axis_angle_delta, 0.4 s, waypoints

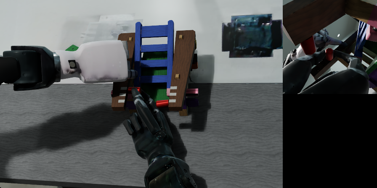R 438 24 120, 61 50 62, 70 3 -71, 13, tips 3 92 172, 5 131 183, -7 91 119, -28 92 121, -46 95 119. L 479 63 120, 50 3 -87, 4 -100 -1, 34, tips 14 101 164, 16 159 170, 22 103 108, 41 105 108, 58 110 105. Camera -27 -184 720, 58 25 -77, 16 -97 -19

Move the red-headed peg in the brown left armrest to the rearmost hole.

right position: 0.1 -1.4 0.0; rotation: 0.11 0.12 -0.99 1.7; gripper: 0.0; middle: 0.0 0.0 0.0
left position: 0.0 0.0 0.0; rotation: -0.75 -0.45 0.49 0.1; gripper: 0.0; index: 0.0 0.0 0.0
